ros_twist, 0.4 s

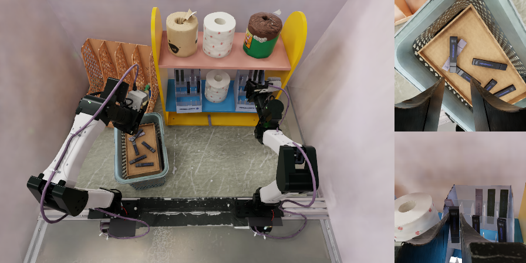R 463 -264 281, 95 20 25, 24 -96 -14, 13. L 256 214 237, 41 -22 -89, -50 -87 -1, 35. Camera -178 -8 951, 51 -3 -86, -1 -100 3

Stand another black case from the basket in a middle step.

right_twist: {linear: {x: 0.001, y: -0.001, z: 0.004}, angular: {x: 0.00, y: -0.01, z: 0.00}}
right_gripper: {position: 0.000}
left_twist: {linear: {x: 0.020, y: 0.009, z: 0.001}, angular: {x: 0.06, y: 0.07, z: 0.03}}
left_gripper: {position: 0.035}
